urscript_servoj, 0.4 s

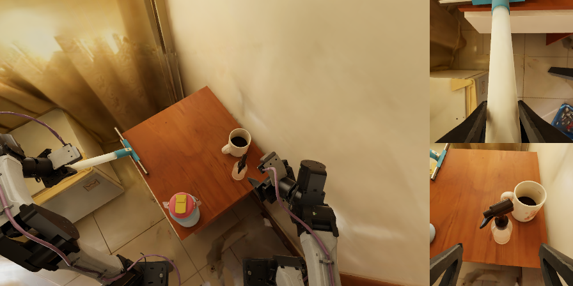R joints -8 58 46 -36 -34 -32, 284 -173 208, 62 48 -62, 62 -79 0, 73. L joints 41 114 101 -76 22 98, 329 436 148, 25 -27 -93, -83 -56 -6, 27. Camera 78 -18 927, 39 -2 -92, -3 -100 2
servoj([-0.1322, 1.0173, 0.8045, -0.6341, -0.5916, -0.5623]) # right
rq_move(47) # right
servoj([0.7188, 1.9925, 1.7562, -1.3240, 0.3790, 1.7051]) # left
rq_move(177) # left

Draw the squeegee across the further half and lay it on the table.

rq_move(45) # right
servoj([0.7654, 1.9590, 1.8165, -1.4634, 0.4608, 1.7909]) # left
rq_move(255) # left
